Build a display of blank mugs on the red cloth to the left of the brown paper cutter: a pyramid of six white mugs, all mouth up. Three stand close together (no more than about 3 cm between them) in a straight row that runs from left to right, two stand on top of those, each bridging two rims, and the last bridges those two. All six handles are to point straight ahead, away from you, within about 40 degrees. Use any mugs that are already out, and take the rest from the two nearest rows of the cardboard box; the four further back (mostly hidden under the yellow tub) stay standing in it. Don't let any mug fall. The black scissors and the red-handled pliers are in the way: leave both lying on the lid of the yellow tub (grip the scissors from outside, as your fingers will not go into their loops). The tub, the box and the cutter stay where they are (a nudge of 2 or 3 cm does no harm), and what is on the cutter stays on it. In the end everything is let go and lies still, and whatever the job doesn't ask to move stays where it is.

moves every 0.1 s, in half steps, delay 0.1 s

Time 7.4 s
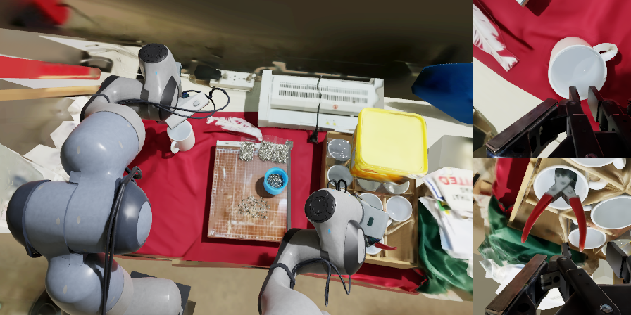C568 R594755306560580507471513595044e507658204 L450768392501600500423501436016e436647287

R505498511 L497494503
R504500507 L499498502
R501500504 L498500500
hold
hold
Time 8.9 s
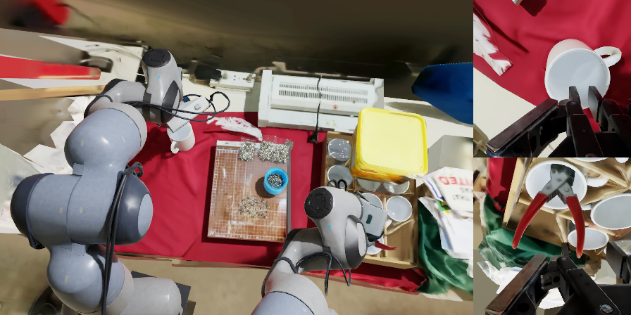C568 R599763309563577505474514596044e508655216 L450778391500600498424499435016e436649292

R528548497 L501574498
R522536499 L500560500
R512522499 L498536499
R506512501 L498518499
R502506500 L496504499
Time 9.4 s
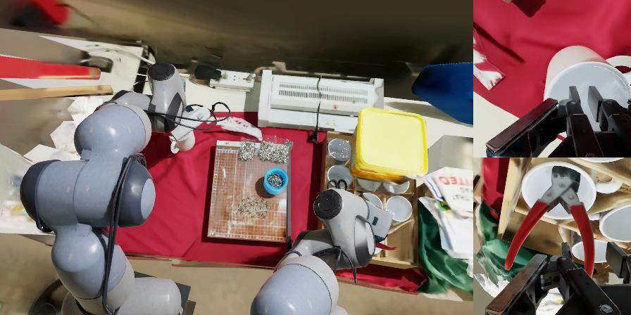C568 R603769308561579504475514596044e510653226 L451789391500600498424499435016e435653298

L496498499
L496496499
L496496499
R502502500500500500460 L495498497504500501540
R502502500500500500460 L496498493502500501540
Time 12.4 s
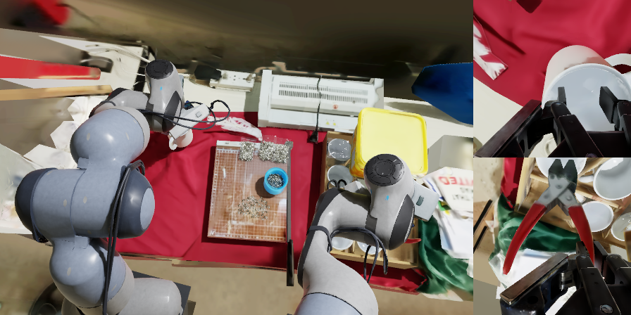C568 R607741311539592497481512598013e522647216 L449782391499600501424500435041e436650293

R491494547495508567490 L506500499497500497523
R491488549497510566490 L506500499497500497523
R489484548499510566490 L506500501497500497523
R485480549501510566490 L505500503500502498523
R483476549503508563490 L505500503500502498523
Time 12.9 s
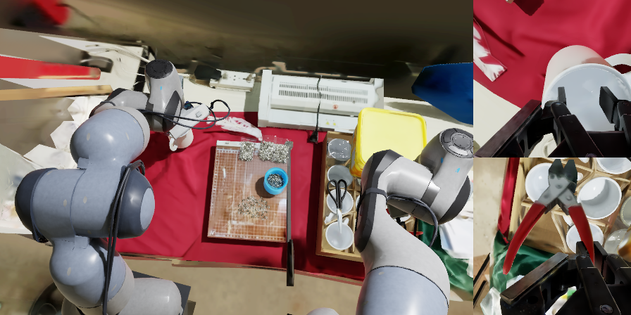C568 R609741316503600493489508599013e541641225 L450782390500600500424499435041e436650293

R481478542503504549490 L503500503500502498523
R479478540504502544490 L503500503500502500523
R474478537506502542490 L502502501500502500523
R469474534506502542490 L500502502500500500523
R472474531506500535490 L500504500500500500523
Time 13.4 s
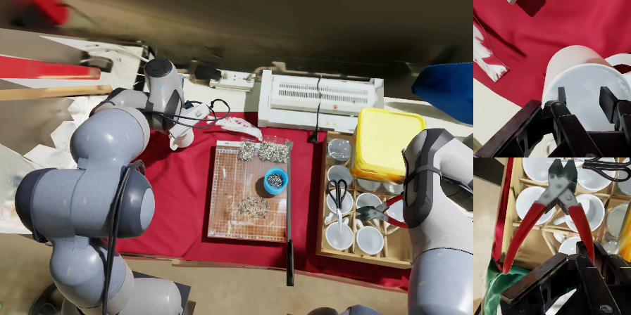C568 R611740320481598494494505600013e554640232 L450781391500600500424500435041e436650293

R474472531508500535490 L500504500500500500523
R473472533509502537490 L498504500500500500523
R472474529508500533490 L498504500500500500523
R473476527508498527490 L498504500500500500523
R471478523507494519490 L498504500500500500523
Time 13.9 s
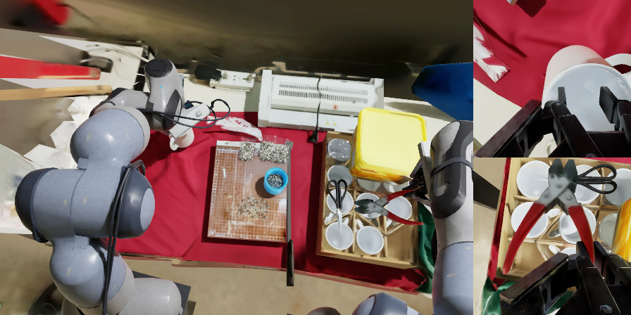C568 R612739322467594496499504600013e562641235 L450781390500600500424500435041e436650293

R468478520508492515490 L498502500500500500523
R465476519507492513490 L499502502500500500523
R465474517507492513490 L499500502500500500523
R471478515505494511490 L499500502500500500523
R480486511503496505490 L499500502500500500523
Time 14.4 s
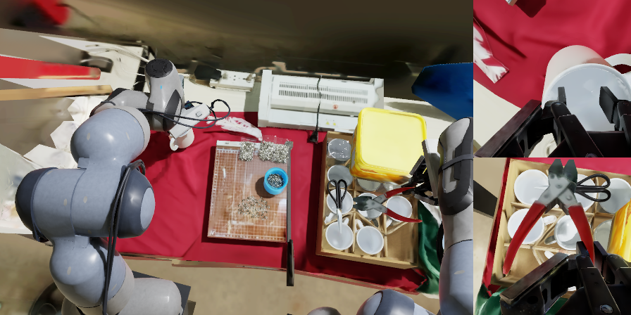C568 R610737324461592498498501600013e564641236 L450782390500600499424500435041e436650293

R489494507 L499500502500500500523
R494500501 L499500502500500500523
L499500502500500500523
R500502498 L500500502500500500523
L500500502500500500523
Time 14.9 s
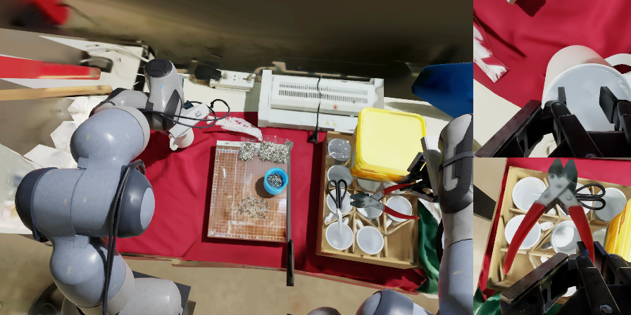C568 R608736325460591498496500600013e564641236 L450782391500600500424500435041e436650293

L502500500500500500523
L502500500500500500523
R500502498 L500500498500500500523
L500500498500500500523
L500500498500500500523
L500500498500500500523
L500500498500500500523
L500500498500500500523
R500502498 L500500498500500500523
L500500498500500500523
L500500498500500500523
L500500498500500500523
L500500498500500500523
L500500498500500500523
R503500505501502504490 L497500495500512500523
R504500509499502506490 L491500490500522500523
R509500519501504512490 L486500483500536500523
R511500528500504518490 L480500476500544500523
R515500538501506522490 L477498471502550500523
R519498547500506527490 L476494469502552501523
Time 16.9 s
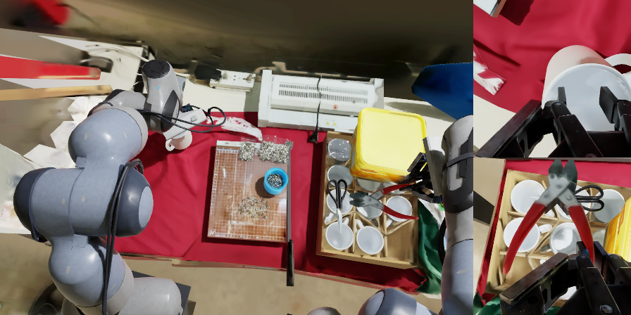C568 R608736326456590500499499600013e566642237 L448783389500600498411499454041e435650293

R523496552501506531490 L476490469504554501523
R525494554501508531490 L478486468504554501523
R528494555501508529490 L478486468506554501523
R528494555500508527490 L478486468506554501523
R526494556499506523490 L476488467506554501523
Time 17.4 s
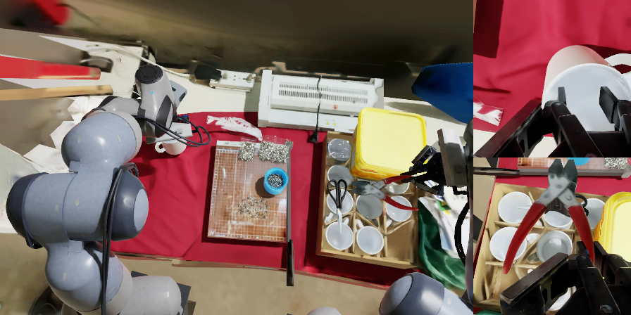C568 R611737333443582504503497600013e577645242 L443784384500600498401500488041e433649291

R526494556498504519490 L478488466504554499523
R526496556497504513490 L478488466504554499523
R526496556496502509490 L478488468504554499523
R524496556497502507490 L480488470506554499523
R524498556497500507490 L480488470506554499523
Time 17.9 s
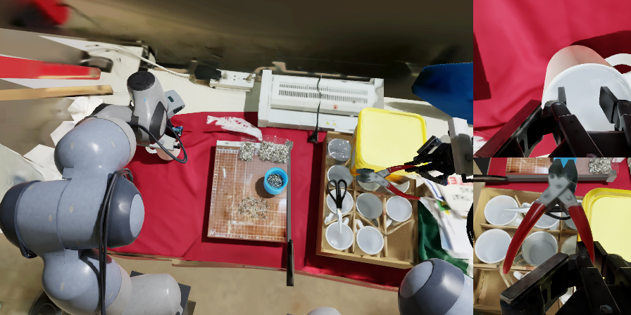C568 R614737340439579506505497600013e585649247 L439784380500600497402501521041e432647287

R525500554497500505490 L480486470506554499523
R529502551495500503490 L480486468506554499523
R530504548495500503490 L480486470506552499523
R531506546494500501490 L480486470506552501523
R535508545494500501490 L480486470506554501523
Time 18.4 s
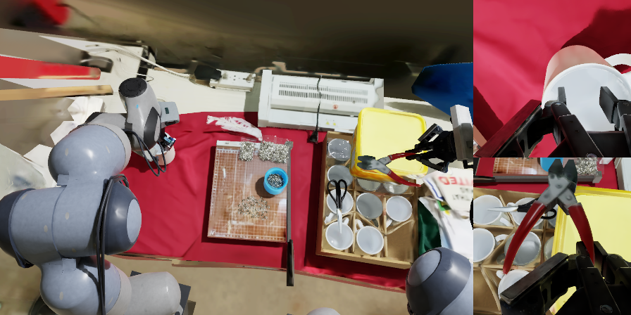C568 R616737349437577507505495600013e590654252 L435784375500600497416502554041e432646284

R535508545492500500490 L480486470506554501523
R535508545492498500490 L480486470506554499523
R535508545494498499490 L479486470506552499523
R535508545494498501490 L479486470506552499523
R537510545494500501490 L479486470506554501523
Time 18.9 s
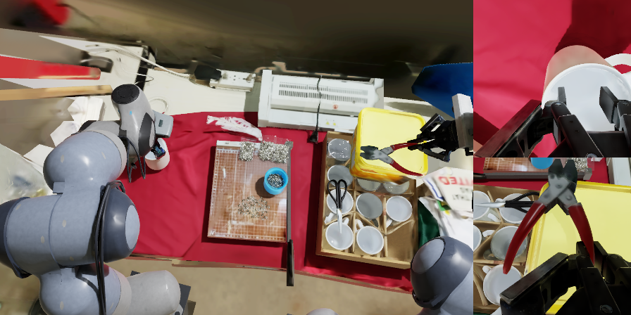C568 R620738358437577507505495600013e596660258 L430784370500600497444503583041e432644280

R536516541494500499490 L479486470506554501523
R536524539494500499490 L479486470506554501523
R529530528494500499490 L479486470506552501523
R525534519494500499490 L477486471506552501523
R520530508494500499490 L477486471506552501523
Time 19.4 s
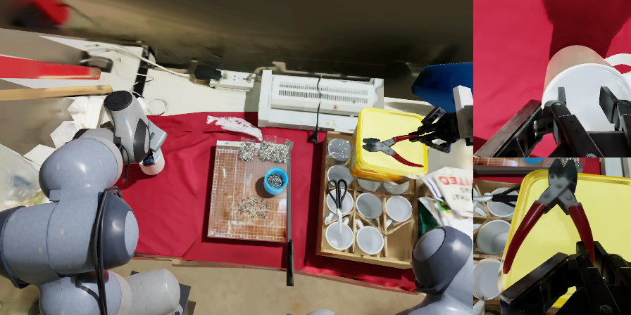C568 R623742364436577506505496600013e600666263 L426784365500600497477503597041e432643277

R519524504494500499490 L475486473506554501523
R519518502 L473486473506554501523
R517514502 L473486472506552501523
R516514500 L473486472506552499523
R516516500 L473486472506552499523
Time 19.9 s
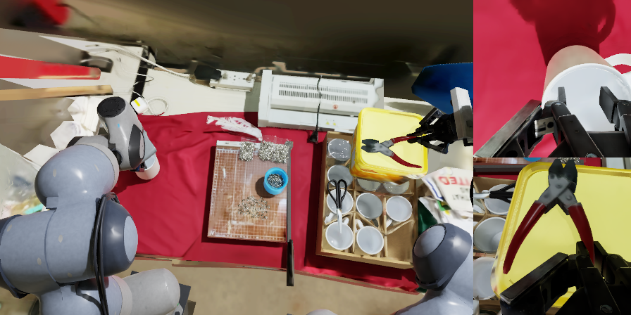C568 R623745364436576506505497600013e601668264 L423784361500600497510503599041e432642274

R517514502 L473486472506552501523
R517512502 L475486471508552500523
R515512503 L475486473508554500523
R517510502 L475486471506554501523
R517510502 L475490473506550501523
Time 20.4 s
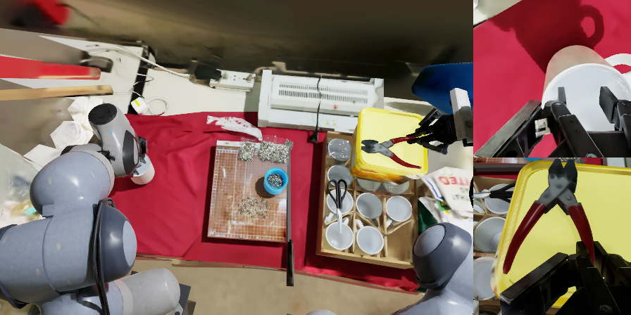C568 R623745364436576505505497600013e601669264 L418785356500600497548502588041e432642271

R515508503 L477494475506548501523
R511508502 L483502481506534501523
R507506503 L489506488506520501523
R502504501 L494510493506508501523
L496512499506504501523
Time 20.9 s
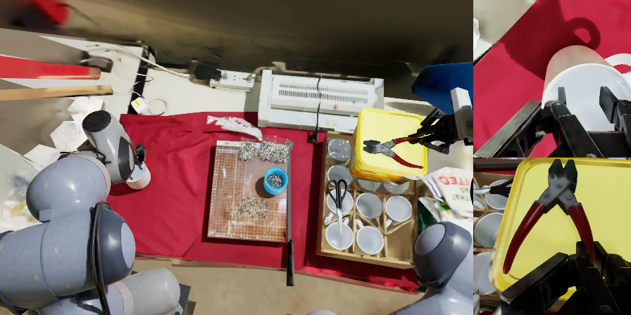C568 R625746364436577504505498600013e602670265 L415786353500600497565502576041e432641270

L496510501506502501523
L497512503504502501523
L497516503504500501523
L495516505504500501523
L495512505504500501523
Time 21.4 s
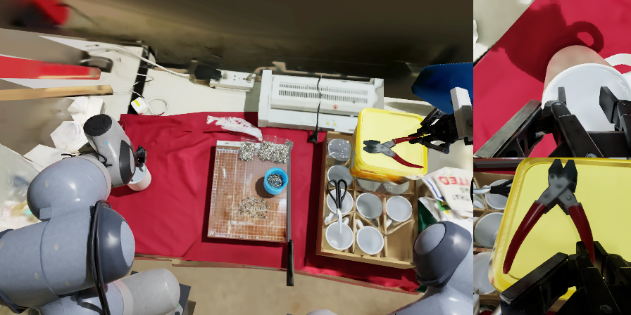C568 R625746364436577504505499600013e602671265 L415788352500600498566501575041e432642271

L495508503504500501523
L495504503504500501523
L495500503504500501523
L495500503504500501523
L497500503502500501523
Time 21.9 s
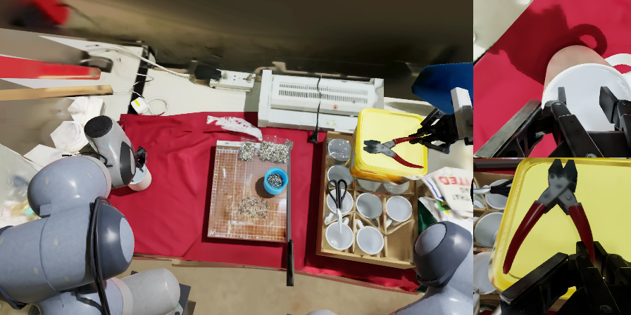C568 R625746364436577504505499600013e602671265 L415789352500600499566500575041e431642272

L500500502502500501523
L502500501500500500523
L502500501500500500523
L500498500500500500523
L500498500500500500523
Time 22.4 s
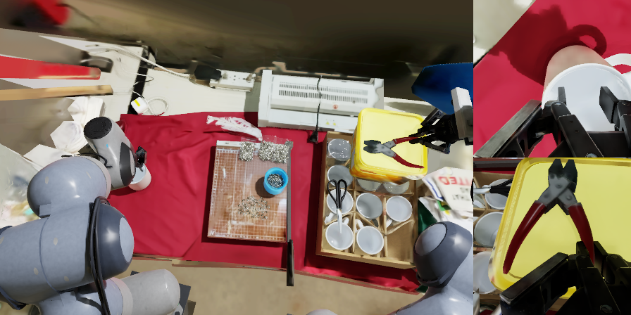C568 R625746364436577504505499600013e602671265 L415789352500600500567500575041e431642272

L500498500500500500523
R498502500500500500522 L500498500500500500474
R498502500500500500522 L500498500500500500474
R498502500500500500522 L500498500500500500474
R497500497500500500513
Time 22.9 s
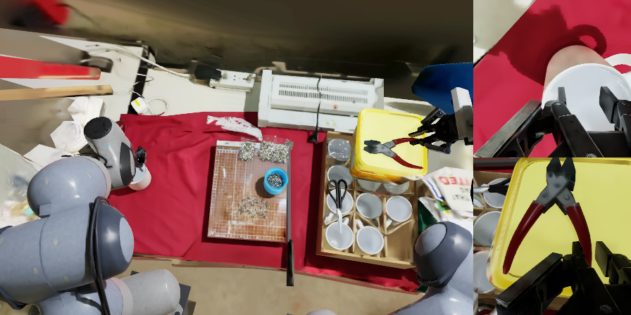C568 R626747365437577505505498600027e602671265 L415789353500600500567500575037e431642272

R495498495 L500500498500500500483
R497496497
R497494497
R500500500 L500500500
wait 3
R500476500 L500476500
R500452500 L500452500
R492438494501488494500 L497424497
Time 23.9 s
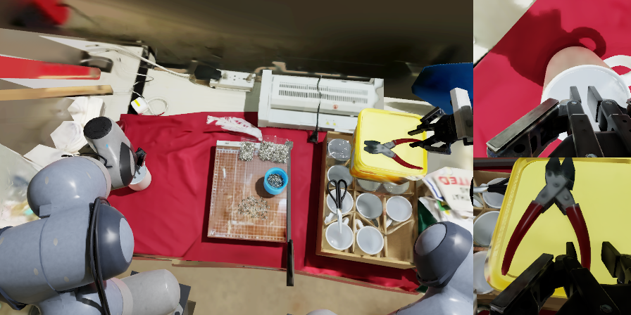C568 R625747365437577505505498600035e602670265 L415789353500600501567499575015e431642271

R484428485500476490500 L494404493498498500500
R484440483498476490500 L494416491
R471458474499466486500 L477420483500490498508
R460476462500458484500 L463430476498484499508
R467488465501464487500 L466450477498484499507
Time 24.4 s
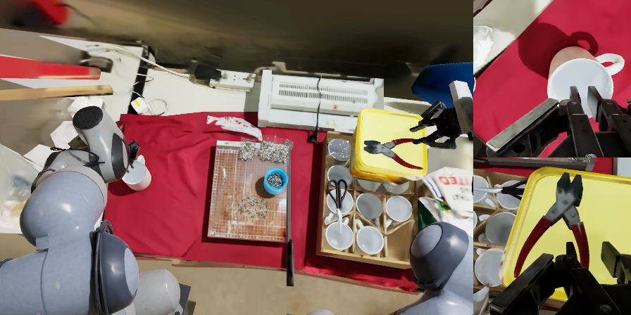C568 R622738363441581498494498600035e599667265 L412774353499600501565500576019e435640259

R454492453503460485506 L457450475498480499507
R447494441502456483506 L450446473498478499506
R440496430506450480508 L439440469498474499513
R433494427507448478500 L433432469498472499507
R431494426509446475505 L431428467498470499513
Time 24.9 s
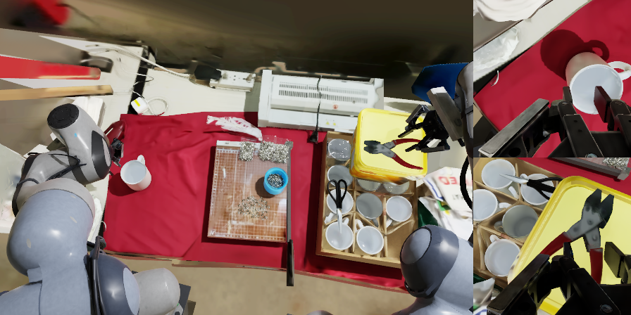C568 R614738356451586485468498595041e592661262 L404764348500600501557499582033e436640250

R432494424510446475500 L431428467496470501507
R432496422513446476506 L431428467496470501513
R436496421513446478500 L429430468497470503507
R438498420515446478506 L426432466495470503513
R440496422518448479500 L424432467495470503507
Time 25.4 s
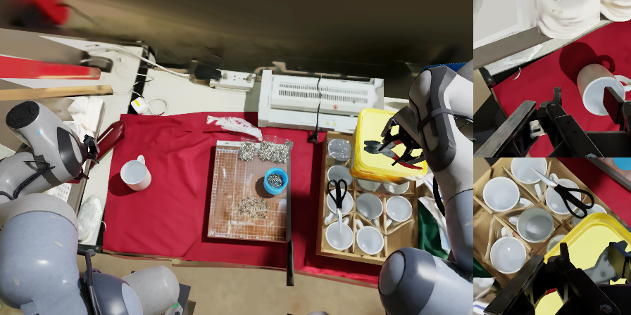C568 R599738345470593477436498577048e576649252 L390750343502600502541497591049e438640242

R441496424518448479506 L424432467495470503513
R441494426520448481500 L424430467495470503507
R444502429520446481505 L424430467495470503513
R445510433523446482500 L424430467495470503507
R454532443523448486500 L424432467495470503513
